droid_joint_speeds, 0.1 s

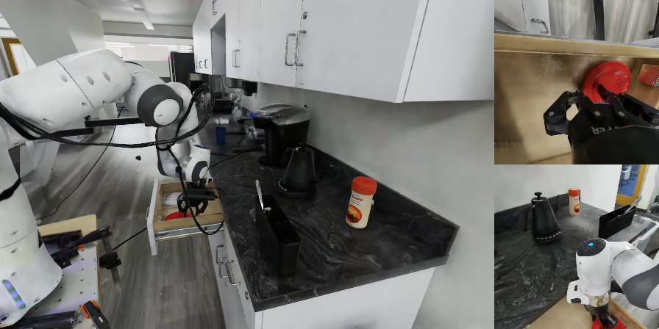R joints 9 66 24 -95 -27 146 -29, 481 347 74, -19 6 -98, -94 27 20, 46. Camera 202 -582 710, 49 79 -37, 85 -53 2

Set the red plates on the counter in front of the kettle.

[-0.01, 0.00, 0.01, -0.01, -0.01, 0.00, 0.03, 0.47]
